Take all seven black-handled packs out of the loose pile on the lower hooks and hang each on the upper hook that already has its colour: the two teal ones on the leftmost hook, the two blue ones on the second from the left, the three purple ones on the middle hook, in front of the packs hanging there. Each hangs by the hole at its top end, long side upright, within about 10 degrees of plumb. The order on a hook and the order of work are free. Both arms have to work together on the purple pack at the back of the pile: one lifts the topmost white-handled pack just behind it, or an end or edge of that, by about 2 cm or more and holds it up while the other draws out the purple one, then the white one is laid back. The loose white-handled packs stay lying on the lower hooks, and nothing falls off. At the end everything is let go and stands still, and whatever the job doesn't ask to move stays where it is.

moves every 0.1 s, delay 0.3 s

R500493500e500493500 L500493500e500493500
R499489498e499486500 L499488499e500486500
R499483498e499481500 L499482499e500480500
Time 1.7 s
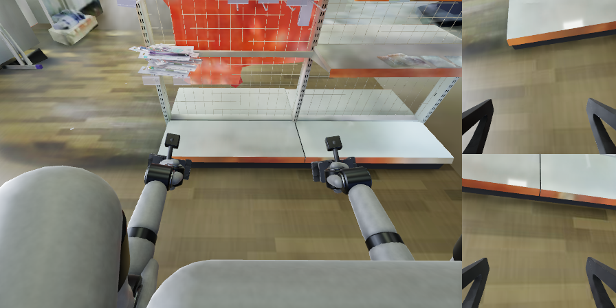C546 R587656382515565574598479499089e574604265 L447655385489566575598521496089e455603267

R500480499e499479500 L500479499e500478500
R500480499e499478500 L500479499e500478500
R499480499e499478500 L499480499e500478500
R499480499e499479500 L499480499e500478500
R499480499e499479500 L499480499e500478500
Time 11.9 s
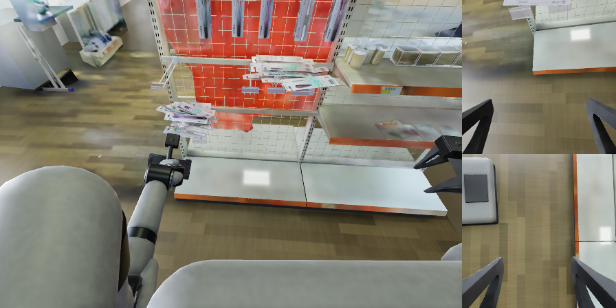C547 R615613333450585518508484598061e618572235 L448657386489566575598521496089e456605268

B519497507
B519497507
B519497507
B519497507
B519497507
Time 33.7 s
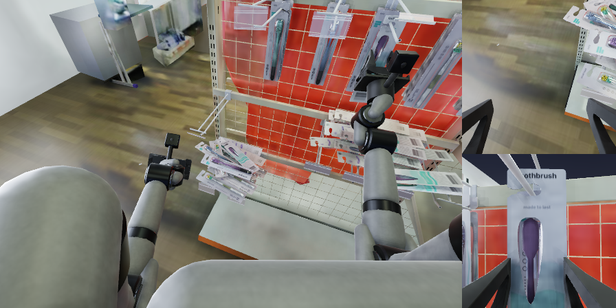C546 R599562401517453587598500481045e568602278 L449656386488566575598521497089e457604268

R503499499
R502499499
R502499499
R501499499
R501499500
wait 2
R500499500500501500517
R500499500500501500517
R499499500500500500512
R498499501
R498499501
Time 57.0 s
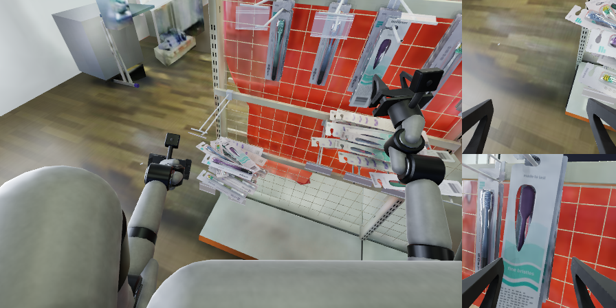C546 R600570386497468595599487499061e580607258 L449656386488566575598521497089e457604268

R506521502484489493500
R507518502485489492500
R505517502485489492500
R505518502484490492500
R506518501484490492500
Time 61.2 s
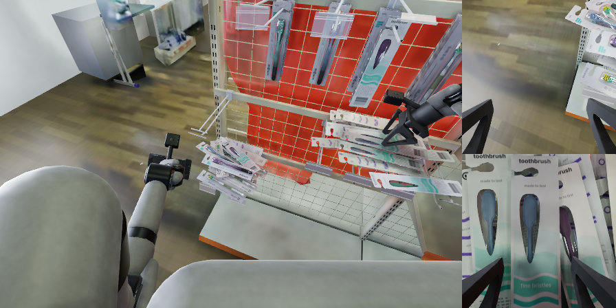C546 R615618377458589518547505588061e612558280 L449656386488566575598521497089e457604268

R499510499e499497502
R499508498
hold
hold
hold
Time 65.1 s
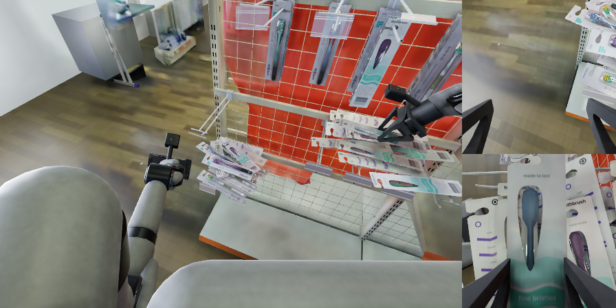C546 R608612375449583521543504590045e616557275 L449656386488566575598521497089e457604268

R476479506515498513500
R477479506515499513500
R477480507515501512500
R477481507516501512500
R476482507516502512500
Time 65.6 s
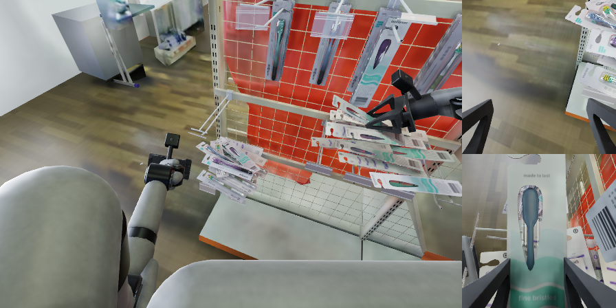C546 R595599377428559536538491592045e618562269 L449656386488566575598521497089e457604268

R477485506516503513500
R478486505516504513500
R480486504516505512500
R480487503516506512500
R481488502516507512500
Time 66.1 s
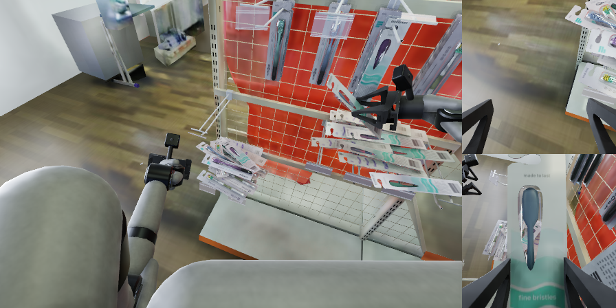C546 R584591381420532551545475586045e615572265 L449656386488566575598521497089e457604268

R482491501515508512500
R483493500515509511500
R483494498515510511500
R483494497514510511500
R483497495512511511500
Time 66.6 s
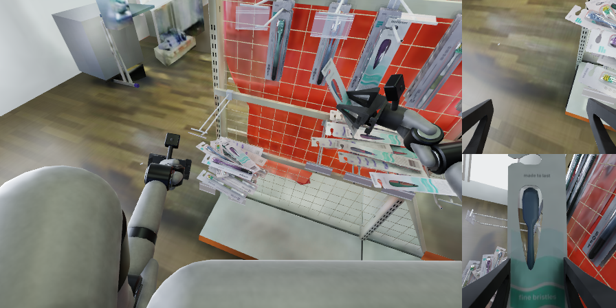C546 R574586382424499565561465571045e608586260 L449656386488566575598521497089e457604268

R484496494512512511500
R484495493512512512500
R485495493511513512500
R486493492510514511500
R486491491509514512500
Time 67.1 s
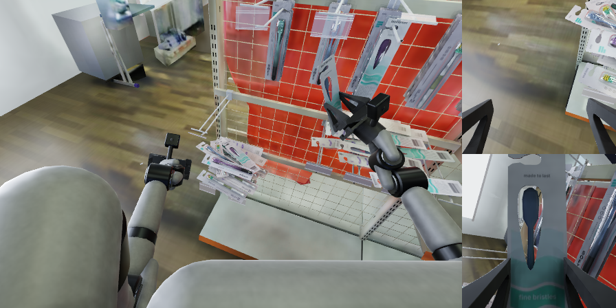C546 R567584380441471575580465549045e595598256 L449656386488566575598521497089e457604268

R486489491506515512500
R486488491505516512500
R486485493503516512500
R487484494500516513500
R488478495498515513500
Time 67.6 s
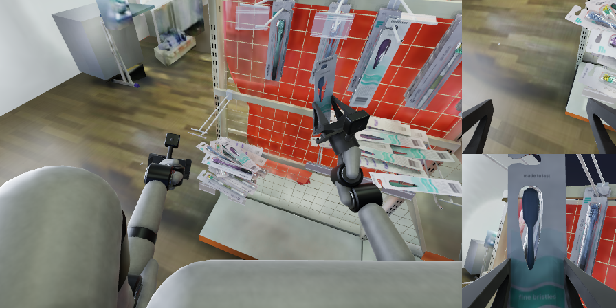C546 R560582377466452581594476525045e581607253 L449656386488566575598521497089e457604268

R489475497497515513500
R495471498499509507500e454503499
R499467499501503502500e462501500
R506476501
R503484503
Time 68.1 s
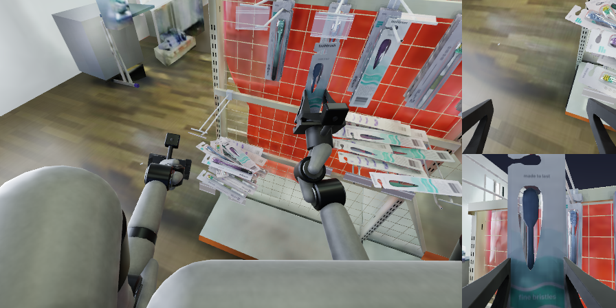C546 R552575374500450587600498499045e563612250 L449656386488566575598521497089e457604268

R501491502e489498503
R501493501e490498501
R502495500
hold
hold
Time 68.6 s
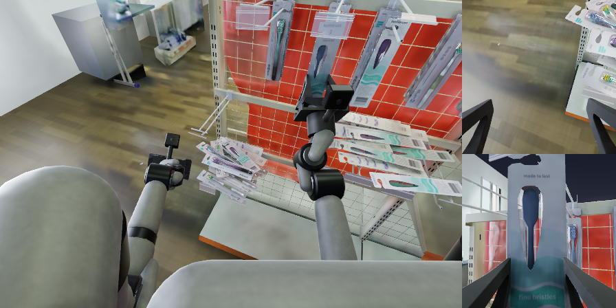C546 R552565374502449586600500497045e553613250 L449656386488566575598521497089e457604268

hold
hold
hold
hold
R502499503499500500500
R504498505498500500500
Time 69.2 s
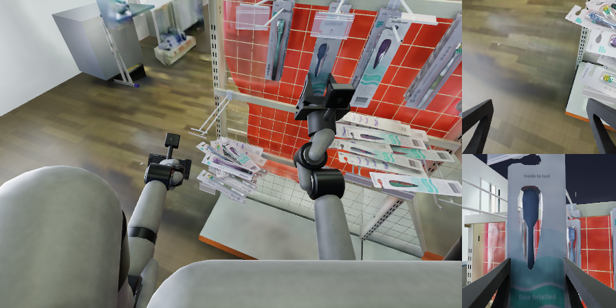C546 R552564374503449586600500497045e552612250 L449656386488566575598521497089e457604268

R505499506
R504498506
R502499506
R502501507
R503502507
R504501507
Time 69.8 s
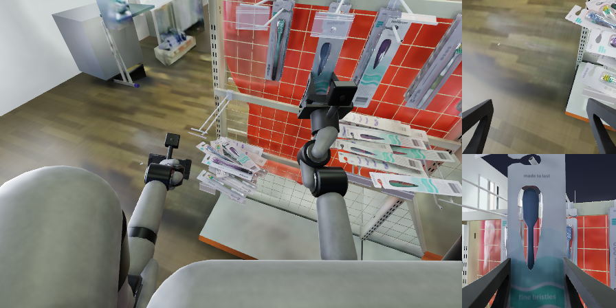C546 R554565376503451587600498496045e552612251 L449656386488566575598521497089e457604268

R501498504
R500497502
R499497501
R499498500
R499498500
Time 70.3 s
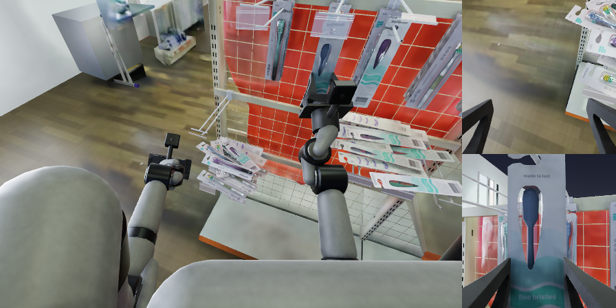C546 R555566378503452587600498496045e552612253 L449656386488566575598521497089e457604268

R499498500
R499498501
R499498501
hold
hold
hold
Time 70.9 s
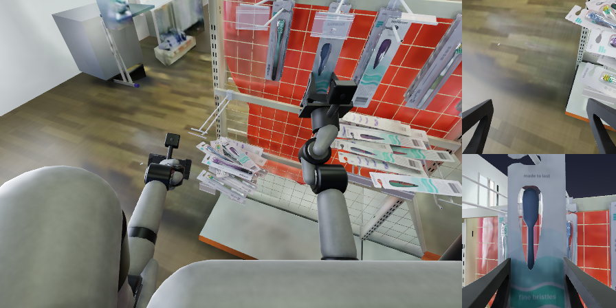C546 R555566378503451587600499496045e552612254 L449656386488566575598521497089e457604268

R503501503500501501500
R506503507
R509503514500503501500
R510501517500504500500
R508499515
R508499512500503500500
R506500510e488495510
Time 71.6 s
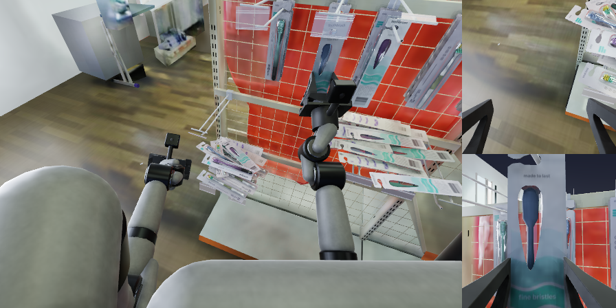C546 R557567382505451587600500495045e551611257 L449656386488566575598521497089e457604268

R506500509e487495509
R505500507500502500500
R503500507
R503500507
R504500507500502499500
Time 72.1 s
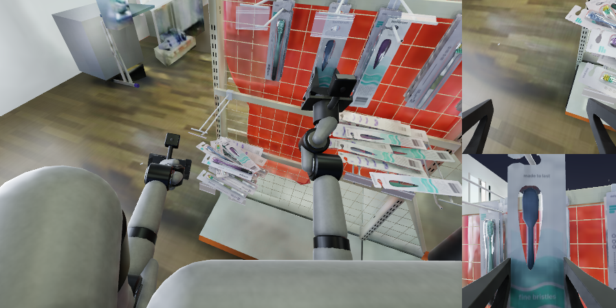C546 R561568388508451587600502491045e548609263 L449656386488566575598521497089e457604268

R504500506
R503500503
R502500500e495498500
Re494498500
hold
